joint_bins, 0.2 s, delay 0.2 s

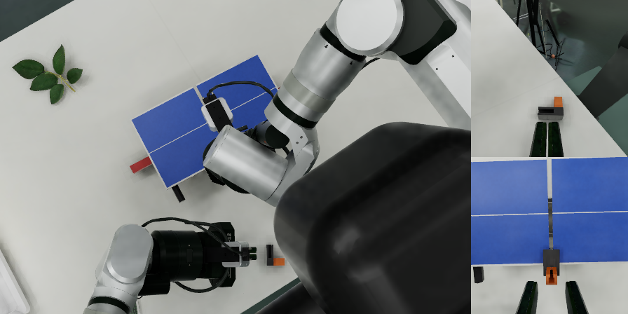R joints -101 -27 107 -103 125 -64 -148, 294 -10 145, 26 -3 -96, -11 -99 0, 26. L joints -35 38 -54 -70 -70 -66 30, 138 66 63, -46 -73 -51, -84 54 1, 0. Camera 156 80 1167, 13 -9 -99, -56 -83 0

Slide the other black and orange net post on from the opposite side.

128 128 128 128 128 128 128 78 128 127 128 130 128 128 129 119
